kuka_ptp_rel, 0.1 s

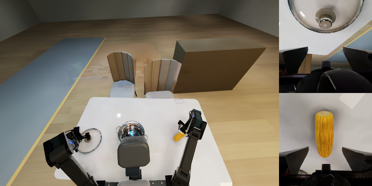R joints -31 160 127 -76 -10 -155, 370 -448 75, -22 34 -92, -86 -52 1, 85. L joints 37 111 42 20 18 16, 357 454 164, 65 13 -75, -21 98 -1, 84. Camera -52 -47 1088, 69 -1 -72, -5 -100 -3

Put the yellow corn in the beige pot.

L: PTP_REL {A1 0.12, A2 -0.37, A3 -0.01, A4 -0.36, A5 0.09, A6 0.10}
L: GRIP(84.6)
